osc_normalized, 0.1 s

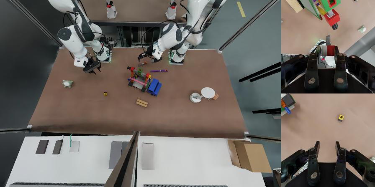R 452 -370 362, 2 2 -100, 60 -80 0, 40. L 326 11 406, -13 -67 -73, 64 -62 46, 28. Camera 877 25 1053, -31 0 -95, -2 100 0

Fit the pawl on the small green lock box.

[0.000, 0.000, 0.000, 0.000, 0.000, 0.000, 0.05, 0.058, 0.010, 0.011, -0.018, 0.100, 0.042, 0.99]
